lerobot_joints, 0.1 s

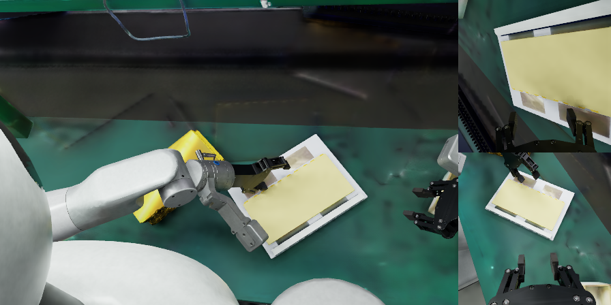R joints 65 114 -94 -107 49 -10 60, 250 -368 205, 28 65 -71, 92 -40 0, 35. L joints -30 22 70 -103 55 9 -50, 344 -118 67, 34 -58 -74, -37 64 -67, 69. Camera 20 -201 873, 41 20 -89, 11 -98 -17
{"right_j1.pos": 64.9, "right_j2.pos": 113.7, "right_j3.pos": -93.5, "right_j4.pos": -107.4, "right_j5.pos": 49.3, "right_j6.pos": -9.6, "right_j7.pos": 59.8, "right_grip.pos": 49, "left_j1.pos": -29.9, "left_j2.pos": 21.9, "left_j3.pos": 70.0, "left_j4.pos": -102.6, "left_j5.pos": 54.5, "left_j6.pos": 8.8, "left_j7.pos": -50.3, "left_grip.pos": 98}

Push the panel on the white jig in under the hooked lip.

{"right_j1.pos": 64.9, "right_j2.pos": 113.7, "right_j3.pos": -93.5, "right_j4.pos": -107.4, "right_j5.pos": 49.3, "right_j6.pos": -9.6, "right_j7.pos": 59.8, "right_grip.pos": 50, "left_j1.pos": -31.3, "left_j2.pos": 18.7, "left_j3.pos": 69.6, "left_j4.pos": -98.7, "left_j5.pos": 54.3, "left_j6.pos": 9.5, "left_j7.pos": -50.3, "left_grip.pos": 99}
